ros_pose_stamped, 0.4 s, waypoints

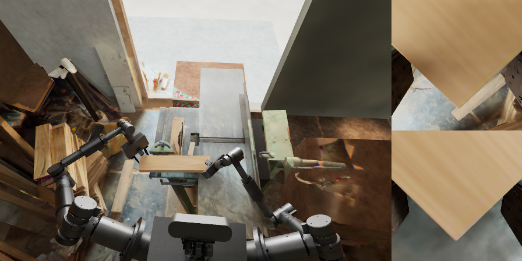R 423 -41 23, 22 25 -94, 76 -65 0, 63. L 469 372 26, -19 -23 -96, -76 65 0, 64. Camera -92 12 1253, 54 3 -84, 7 -100 1
right_pose: {position: {x: 0.4233, y: -0.0414, z: 0.0226}, orientation: {x: -0.895, y: -0.412, z: -0.154, w: 0.071}}
right_gripper: {position: 0.0632}
left_pose: {position: {x: 0.4685, y: 0.3717, z: 0.0257}, orientation: {x: 0.414, y: -0.898, z: 0.064, w: 0.135}}
left_gripper: {position: 0.0638}

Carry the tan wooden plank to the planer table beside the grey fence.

right_pose: {position: {x: 0.4238, y: -0.0394, z: 0.0267}, orientation: {x: -0.895, y: -0.413, z: -0.154, w: 0.071}}
right_gripper: {position: 0.0538}
left_pose: {position: {x: 0.4699, y: 0.3720, z: 0.0288}, orientation: {x: 0.418, y: -0.897, z: 0.059, w: 0.132}}
left_gripper: {position: 0.0470}
